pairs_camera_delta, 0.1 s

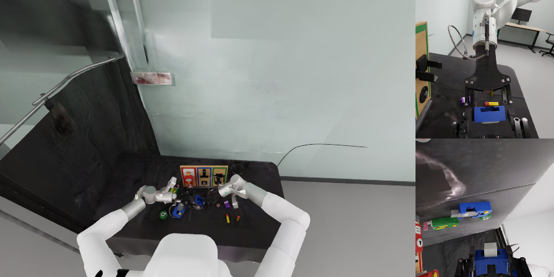R -28 363 1086, -76 53 37, 0 57 -82, 46. L -64 344 1072, 99 13 10, 1 59 -81, 59. Camera 1186, 1 -68 -74

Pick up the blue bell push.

R: position x=+0 y=+0 z=+0 grip=-14 | L: position x=+2 y=+1 z=+1 rotation rx=-0.1 ry=-0.3 rz=-0.3 grip=-27
